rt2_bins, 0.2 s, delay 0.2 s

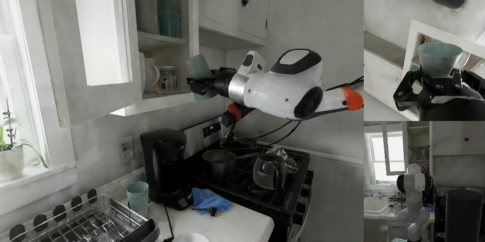R 535 147 578, 98 -11 17, 16 92 -35, 74. Camera 86 621 579, 73 -65 -22, -67 -74 -3

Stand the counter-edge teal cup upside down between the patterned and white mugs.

0 137 129 132 138 126 133 156
